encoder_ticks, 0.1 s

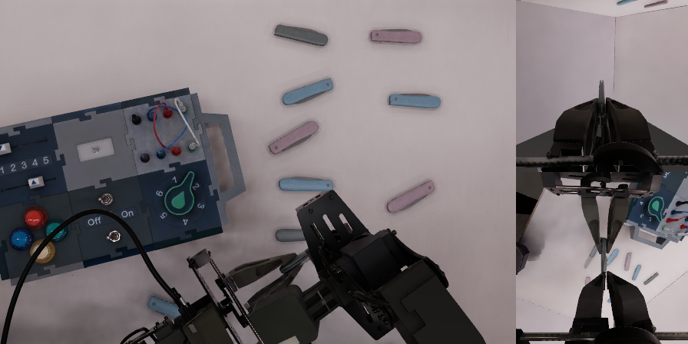R joints 30 -14 29 -2 69 -89, 257 -149 243, 9 5 -99, 86 50 10, 2. L joints -60 23 52 0 -75 0, 239 -115 201, 50 -86 1, 86 50 -1, 8. Camera 301 -4 844, 8 -11 -99, -4 -99 11
2389,1887,2380,2026,2838,1035,2,1369,2306,2635,2053,1190,2048,8

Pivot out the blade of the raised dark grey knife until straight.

2380,1886,2375,2029,2836,1027,17,1368,2308,2638,2053,1188,2048,0
